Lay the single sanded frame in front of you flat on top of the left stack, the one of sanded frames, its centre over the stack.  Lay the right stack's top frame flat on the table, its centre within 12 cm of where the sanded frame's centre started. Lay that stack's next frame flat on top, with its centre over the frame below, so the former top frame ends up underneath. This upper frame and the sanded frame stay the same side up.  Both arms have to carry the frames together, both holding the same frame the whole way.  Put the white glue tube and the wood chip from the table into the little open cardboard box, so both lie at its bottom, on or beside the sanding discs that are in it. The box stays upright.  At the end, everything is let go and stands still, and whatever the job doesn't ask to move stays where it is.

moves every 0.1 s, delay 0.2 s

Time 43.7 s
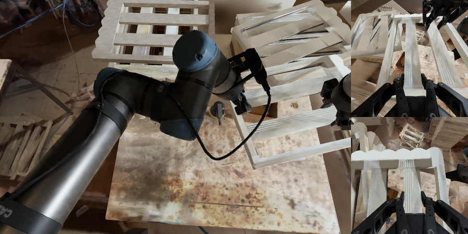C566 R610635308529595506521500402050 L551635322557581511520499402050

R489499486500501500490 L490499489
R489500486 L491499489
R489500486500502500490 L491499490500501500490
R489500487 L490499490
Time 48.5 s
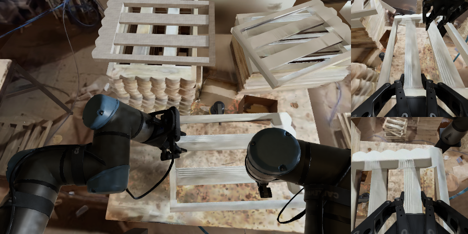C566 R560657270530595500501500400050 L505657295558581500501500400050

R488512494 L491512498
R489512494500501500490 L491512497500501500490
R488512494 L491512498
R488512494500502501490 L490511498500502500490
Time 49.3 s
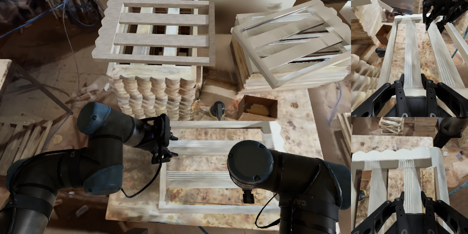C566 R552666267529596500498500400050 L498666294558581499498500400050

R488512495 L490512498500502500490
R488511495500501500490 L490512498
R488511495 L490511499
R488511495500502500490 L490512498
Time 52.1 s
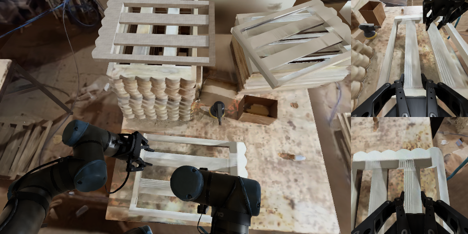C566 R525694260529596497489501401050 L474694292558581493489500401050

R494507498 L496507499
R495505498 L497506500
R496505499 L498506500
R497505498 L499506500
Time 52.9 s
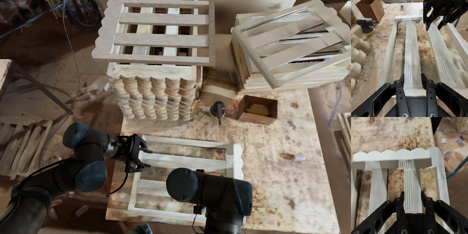C566 R523699260529596497488501401050 L472698292558581493489500401050

R498504498 L500504499
R499504499 L500504500
R499503499 L500504499
R499503499 L500503500
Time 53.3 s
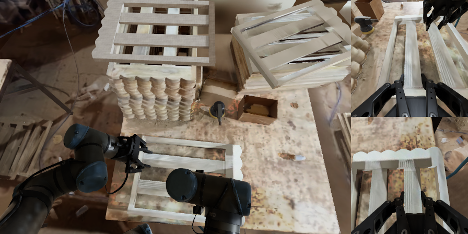C566 R523700259529596497488501401050 L472700292558581493489500401050

R499503499 L500502500
R499503499 L500503500
R499503499 L500503500
R499503499 L500503499
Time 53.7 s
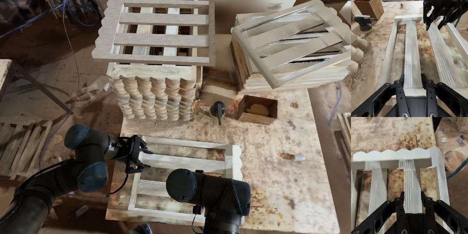C566 R523701259529596497488501401050 L472701292558581493489500401050

R499503499 L500503499
R499503498 L500503499
R499504499 L501503500
R499503499 L500503500
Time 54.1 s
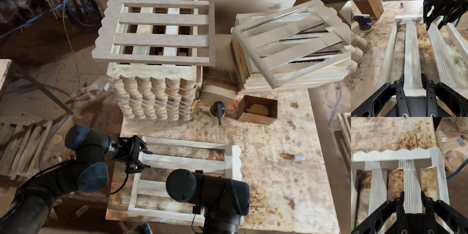C566 R523702259529596497488501401050 L471702291558581493489500401050

R499503499 L500502500
R500502499
R500502499
R500501499
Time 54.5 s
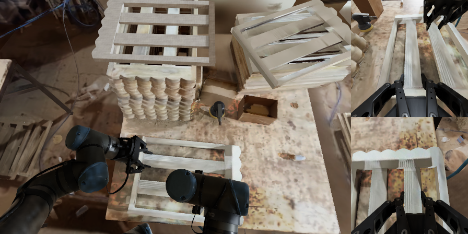C566 R522703259529596497488501401050 L471703292558581493489500401050

hold
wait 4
R500501499499500500524 L501500499500501500524
R500500499499500500524 L501500499500501500524
R500495499499500500524 L501494499500501500524
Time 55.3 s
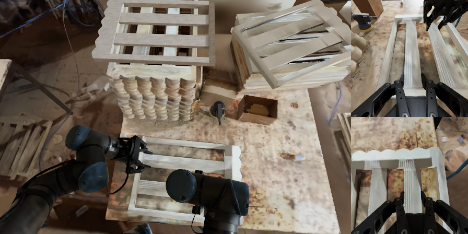C566 R522703259529596497488501401050 L471703292558581493489500401050

R500488500500500500519 L500488501500500500518
R500483500500500500507 L499483502501500501506
R499481500 L499483502
R499481500 L499483501
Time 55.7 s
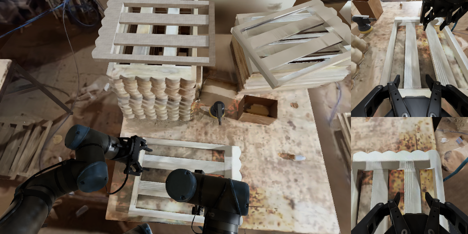C566 R523701259529595496488500401074 L472701291558581492488499401074

R499481501 L499483501
R500487500 L499489501
R499493500 L499494502
R500498500 L499499502
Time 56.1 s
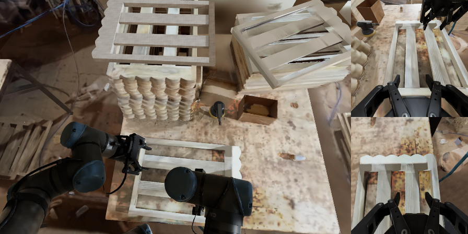C566 R522696259529595496488500401074 L472695291558581493488500401074

L499499502
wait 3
R501497504
R504491513500497500500
R509483527500495501500
R514473541499492502500
R520466552499491502500
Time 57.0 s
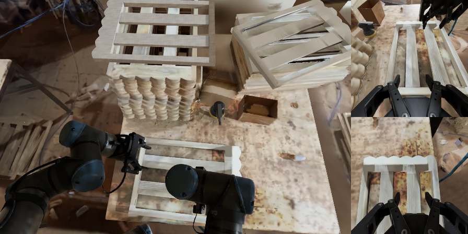C566 R523693262529596497490500400074 L472694291558582493488500401074

R526459561498489502500
R534454568499487502500
R542450572499486502500
R549447572499485501500
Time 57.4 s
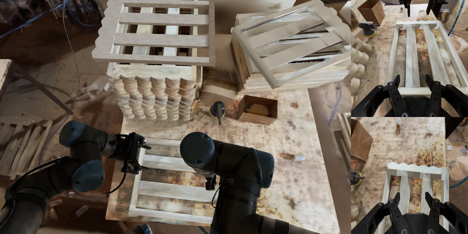C566 R532681280527596499502498400074 L472694291557582493488500401074

R555446571499486501500
R560446567499486501500
R564447561500486500500
R564449554500486499500
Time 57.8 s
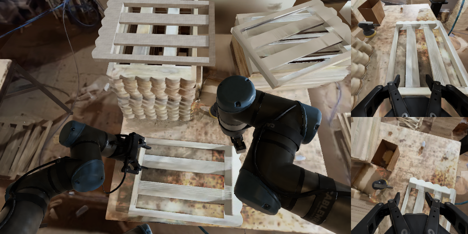C566 R550662305526597502520497402074 L472694291557582493488500401074

R562453546500487499500
R556459538500489499500
R548466529500491499500
R537474521500494499500
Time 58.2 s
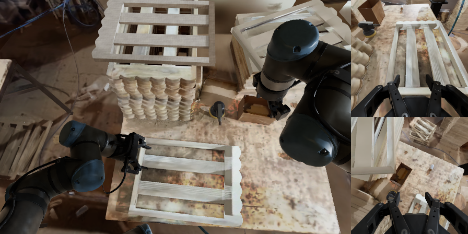C566 R574645324526596506537496407074 L472694291557582493488500401074

R524483513500496500500
R510492506
R503497502
hold
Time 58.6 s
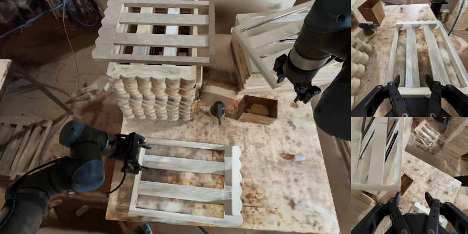C566 R586636330526596508544495410074 L472694291557582493488500401074

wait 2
R504499510
R516496536502501499500
R536494570504502498500
R559494598505502496500
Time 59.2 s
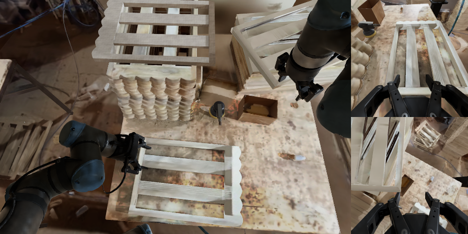C566 R588636333526596508544496410074 L472694291557582493488500401074

R580495611505503495500
R594497610505503494500
R600500597505503493500
R590502575503502494500
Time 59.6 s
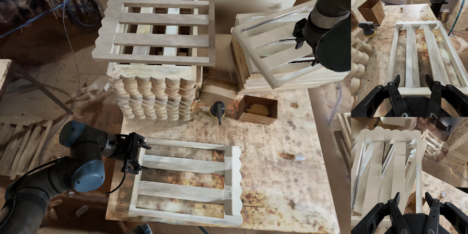C566 R611633366531594513541499409074 L472694291557582493488500401074

R563503546502502496500
R529502520
R507502505
hold
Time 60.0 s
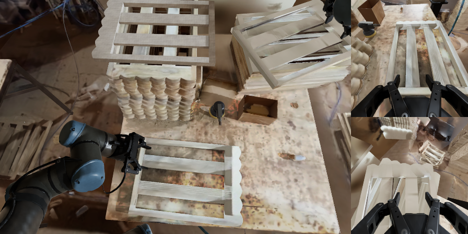C566 R640633390537591516538500408074 L472694291557582493488500401074

hold
hold
hold
L507489503
L525458509
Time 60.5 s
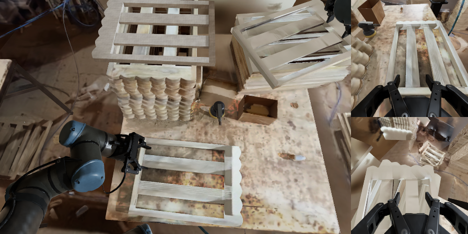C566 R641633391538591516538501408074 L472694291557582493488500401074

L553416511500500501500
L578380499
L557415493
L558413475
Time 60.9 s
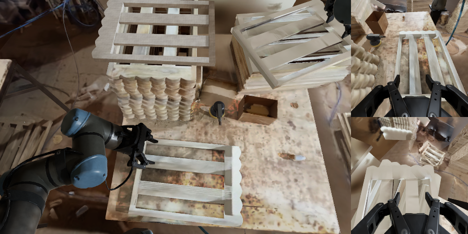C566 R641633391538591516538500408074 L483675294557582493488500401074

L555417462499500499500
L557411458
L526460476
L506490494
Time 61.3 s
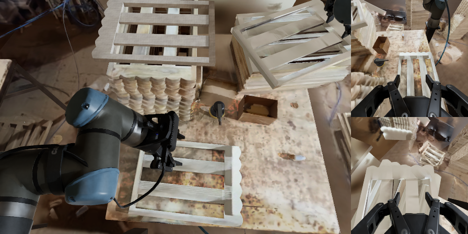C566 R641633391538591516538500408074 L506641284557582493488500401074

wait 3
L500499503
L502494513500498500500
L504486527500497501500
L507479542500495501500
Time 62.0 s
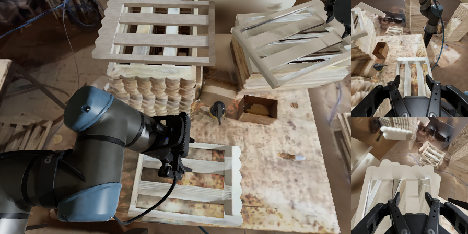C566 R641633391538591516538500408074 L509634280557582493488500401074

L510475556500495502500
L515474568500493503500
L521474579499492503500
L527477587499490503500
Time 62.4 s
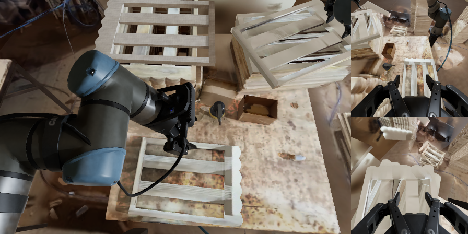C566 R641633391538591516538500408074 L513627296556583496494500400074

L533481594500490502500
L540488597501489502500
L546495597501489501500
L552502595500488500500
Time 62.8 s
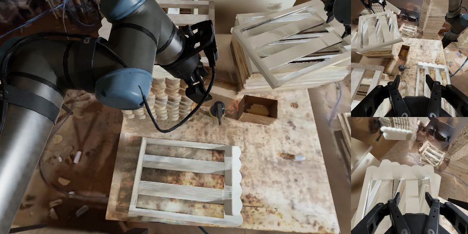C566 R641633391538591516538500408074 L524618328553585503506499400074

L557509590500488499500
L559516583501489499500
L560522573501490498500
L558525564501490498500
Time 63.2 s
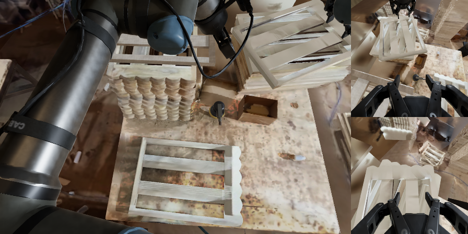C566 R641633391538591516538500408074 L544619362552584511521500402074

L555527553500491497500
L549526542500492497500
L541524532500494497500
L530519522500495498500
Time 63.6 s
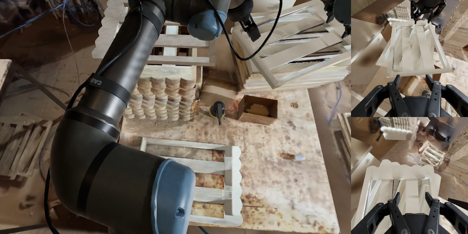C566 R641633391538591516538500408074 L565627384553583518532500405074

L519513513500497499500
L508506505
L503502502
L500501501
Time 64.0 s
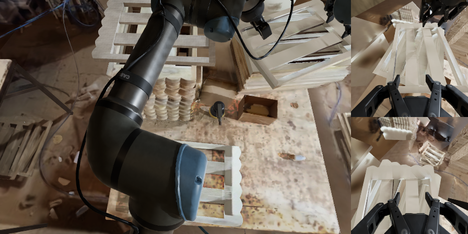C566 R641633391538591516538500408074 L575633391554581521538499407074

hold
L500502499
L500502499
L500502500
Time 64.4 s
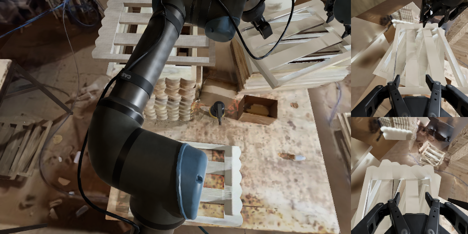C566 R641633391538591516538500408074 L576633391554581522538499407074

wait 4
R500505500 L500506500
R500509500 L500510500
R500513499 L500514499
R500511499 L500513499
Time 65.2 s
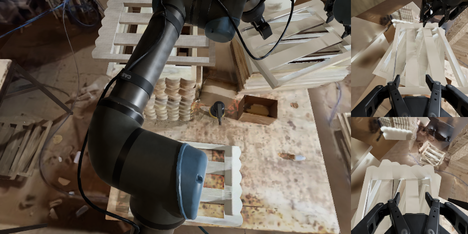C566 R641634391538591516538500408074 L576635391554581521538499407074

R500509499 L500511499
R500508500 L500507500
R500507500 L500507500
R500506500 L500507500
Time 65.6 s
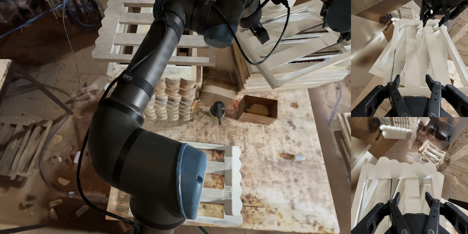C566 R641639391538591516538500408074 L576639391554581521538499407074

R500505499 L500507499
R500505499 L500507499
R500505499 L500507499
R500504500 L500505500
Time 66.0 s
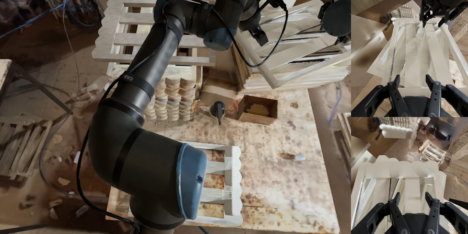C566 R641642391538591516538500408074 L576642391554581521538499407074

R500503500 L500504500
R500503500 L500504500
R500503499 L500505499
R500502499 L500505500
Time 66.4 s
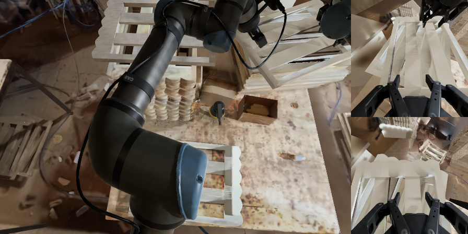C566 R641644391538591516538500408074 L576644391554581521538499407074

R500501499 L500504500
R500501500 L500503500
R500501499 L500503500
R500501499 L500504499
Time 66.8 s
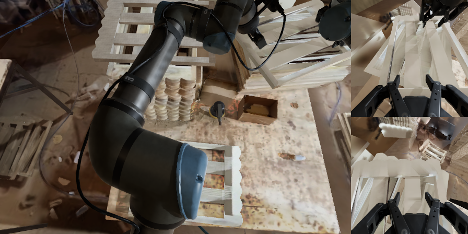C566 R641645391538591516538500408074 L576645391554581521538499407074

R500502499 L500504500
L500505500
R500501500 L500503500
R500501499 L500504500
